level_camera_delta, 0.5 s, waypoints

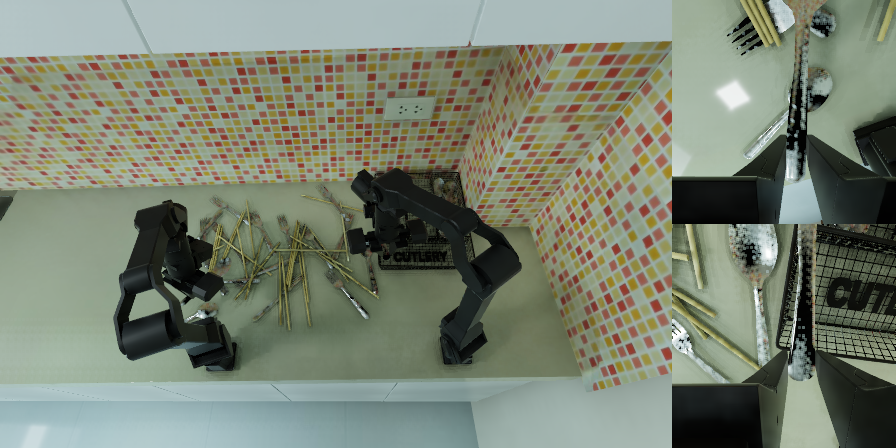R 103 803 420, 4 99 -10, 99 -3 15, 15. L -377 804 317, -10 96 -26, 90 -3 -44, 11. Camera 896, -2 84 53, 100 3 0

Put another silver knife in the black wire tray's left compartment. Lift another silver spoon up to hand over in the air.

R539530604509520501485 L502499501502501500489
